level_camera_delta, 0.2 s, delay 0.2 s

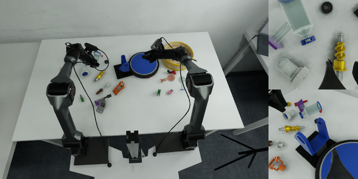R 57 763 639, -83 45 33, 46 22 86, 31. L -274 806 603, 16 95 27, 87 -1 -49, 31. Camera 924, -1 89 46, 100 1 0

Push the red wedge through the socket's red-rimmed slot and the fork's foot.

R500500500500500500501 L437520529508485495499
